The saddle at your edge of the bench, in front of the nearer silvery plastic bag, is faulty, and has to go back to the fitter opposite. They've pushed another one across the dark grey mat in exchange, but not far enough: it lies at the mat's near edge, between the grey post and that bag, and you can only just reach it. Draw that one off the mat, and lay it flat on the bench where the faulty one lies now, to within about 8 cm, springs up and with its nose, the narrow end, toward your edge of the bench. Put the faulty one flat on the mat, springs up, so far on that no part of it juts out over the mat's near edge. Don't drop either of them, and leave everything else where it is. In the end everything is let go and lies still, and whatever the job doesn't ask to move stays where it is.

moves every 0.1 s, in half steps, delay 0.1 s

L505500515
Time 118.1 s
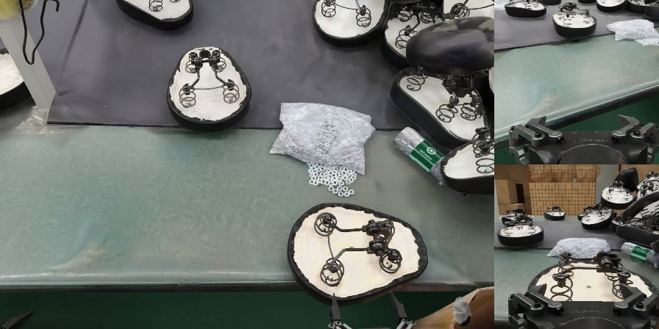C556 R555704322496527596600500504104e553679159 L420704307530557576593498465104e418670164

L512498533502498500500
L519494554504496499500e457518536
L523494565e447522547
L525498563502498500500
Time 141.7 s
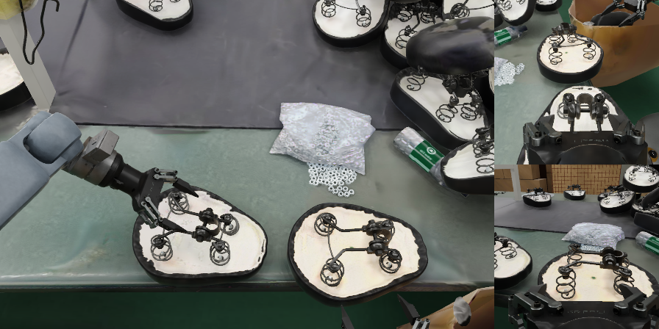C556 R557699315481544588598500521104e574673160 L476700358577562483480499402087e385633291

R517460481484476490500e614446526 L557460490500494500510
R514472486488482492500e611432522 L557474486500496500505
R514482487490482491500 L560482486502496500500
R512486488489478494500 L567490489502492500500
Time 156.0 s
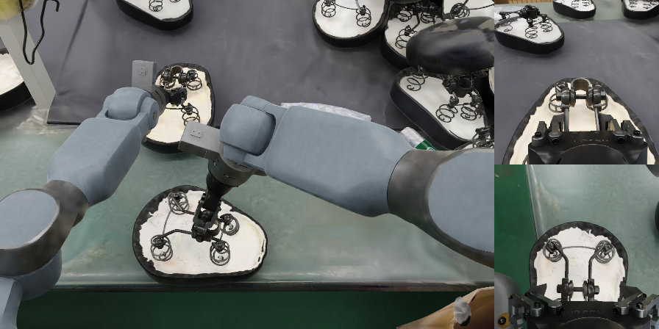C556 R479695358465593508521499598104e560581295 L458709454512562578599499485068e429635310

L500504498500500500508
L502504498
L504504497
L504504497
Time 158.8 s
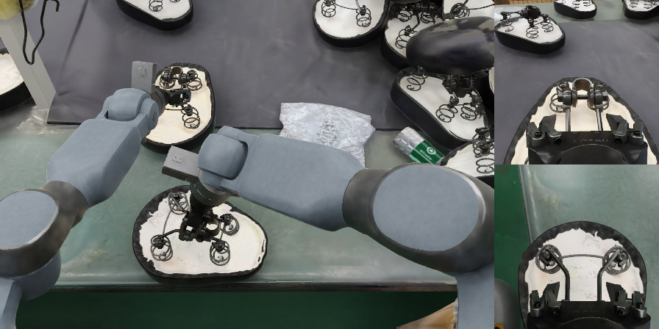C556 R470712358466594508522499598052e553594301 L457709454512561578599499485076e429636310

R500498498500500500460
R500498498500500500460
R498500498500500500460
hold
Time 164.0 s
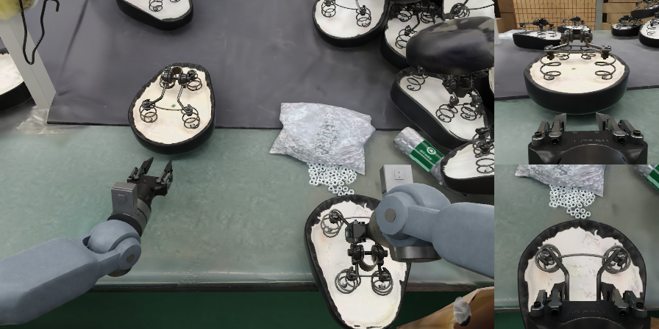C556 R561707348501594533600499499051e600575271 L452725410515538591599499485046e386650285

R498488514
R500488514
R500488514
R500488514
R500488514
R500488514
R500488512
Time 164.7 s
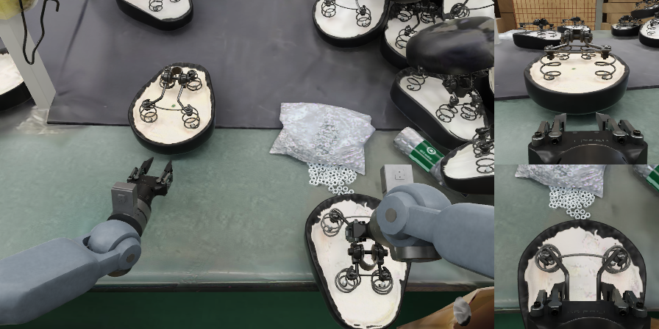C556 R561707348501594534600499499051e601576271 L452725410515538591599499485046e386650285

R498490511
R497494507
R499496504
R499496504
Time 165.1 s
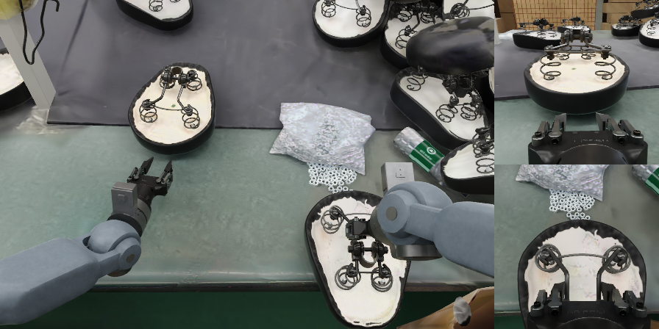C556 R561706349501594535600500499051e601576271 L452725410515538591599499485046e386650285

R499498504
R501498504
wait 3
R498506500 L501500506
R500512500 L500500512
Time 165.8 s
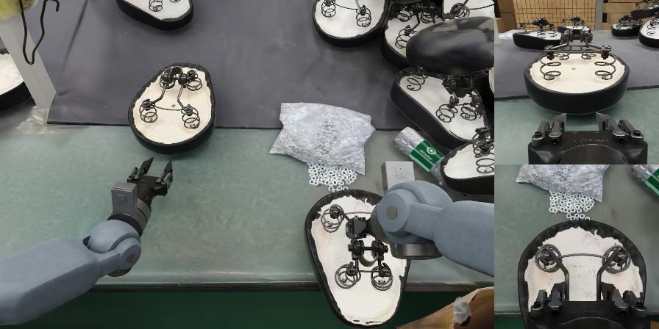C556 R561706350501594535600500499051e601576271 L452725410515538591599499485046e387650285

R500524498 L501500528502498500500
R500532498 L498502539
R499530496e512532508 L500500547
R501524496e515532504 L496498551502500500500
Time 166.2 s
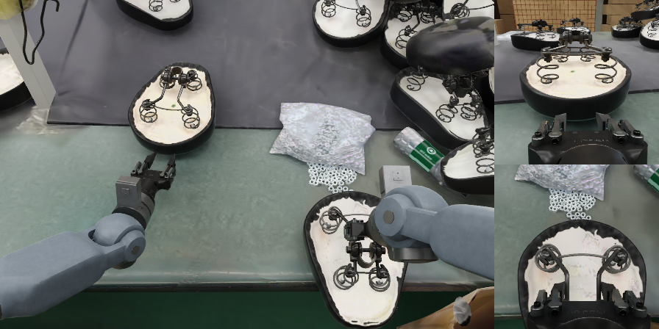C556 R561711350501594535600499499051e601578272 L453726416515537592599499485046e391651288

R500512498 L499496555
R500506498 L503494556
R500504498500502500528 L503494556e541516517
R500502498500502500528 L499492557e543518517
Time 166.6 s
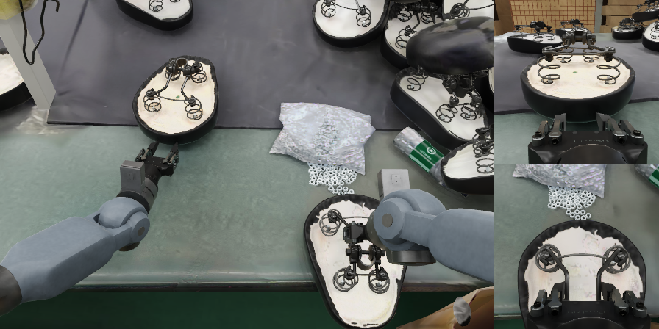C556 R561712350501593535600499499053e603581272 L455726427516537592599499484046e398653292

R499504496498502500524e512516496 L497492557
R502512488496500499508e513518496 L499490557500496500500
R501516484 L500490559496494501500
R501516482 L500488559494494501500
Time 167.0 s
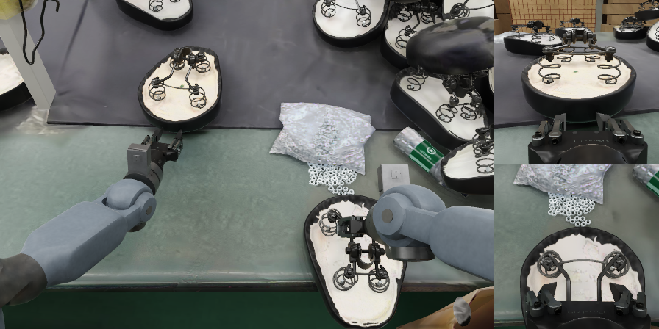C556 R560710352501593537600499498078e604582272 L456726435515538591599499485046e407655295

R502506477 L498486559496494501495
R502496473 L496486560496494501495
R501470467 L493486556496494501495
R500454462e526484459 L492486552498494500500
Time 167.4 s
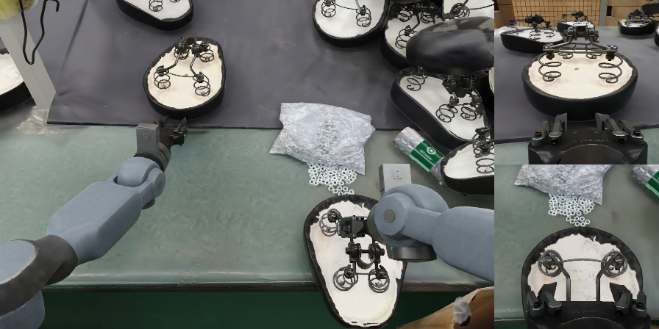C556 R561707351501593537600499498078e606581269 L458726445513542590599498487043e420654301

R502448453e532482450 L488488538500494502500
R504456449 L486488525502494502500
R503472455 L487488516
R507484456 L488488510
